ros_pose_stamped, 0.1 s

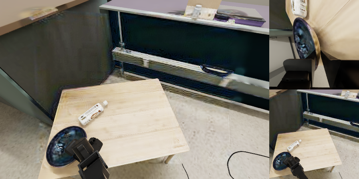R 283 278 70, 39 58 -72, -39 -60 -70, 11. Camera 122 29 738, 65 -5 -76, -5 -100 2
pose: {position: {x: 0.2826, y: 0.2779, z: 0.0703}, orientation: {x: -0.887, y: 0.265, z: -0.110, w: 0.361}}
gripper: {position: 0.0107}

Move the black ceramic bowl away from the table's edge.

pose: {position: {x: 0.2828, y: 0.2779, z: 0.0724}, orientation: {x: -0.886, y: 0.264, z: -0.111, w: 0.365}}
gripper: {position: 0.0000}
